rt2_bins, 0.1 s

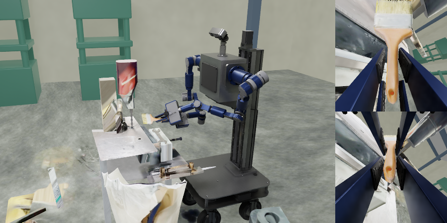R 349 -169 217, 100 -4 -4, 0 -68 73, 23. L 398 -153 233, 79 -45 -42, 0 -68 73, 24. Camera 982 1680 993, -32 -88 -34, -94 34 0

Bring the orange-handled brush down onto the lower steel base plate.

0 128 128 128 128 128 128 255 128 128 128 128 128 128 71
